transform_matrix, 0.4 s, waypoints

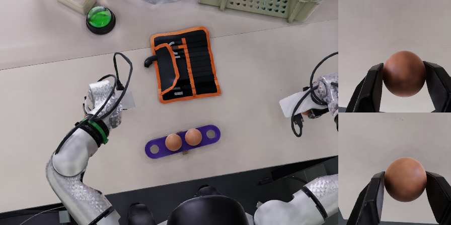R 270 -358 59, 2 -8 -100, 99 12 1, 43. L 340 202 59, 3 27 -96, -98 -20 -8, 43. Camera 68 50 933, 28 -5 -96, -17 -99 0
right matrix: -0.121 0.992 0.017 0.270 0.989 0.122 -0.080 -0.358 -0.081 0.007 -0.997 0.059; gripper: 0.043
left matrix: 0.212 -0.977 0.025 0.340 -0.942 -0.197 0.273 0.202 -0.262 -0.082 -0.962 0.059; gripper: 0.043

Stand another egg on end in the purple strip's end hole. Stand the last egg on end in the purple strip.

right matrix: -0.060 0.998 0.020 0.269 0.945 0.051 0.322 -0.257 0.320 0.038 -0.947 0.072; gripper: 0.036
left matrix: 0.171 -0.982 0.084 0.304 -0.960 -0.185 -0.210 0.150 0.222 -0.045 -0.974 0.072; gripper: 0.036
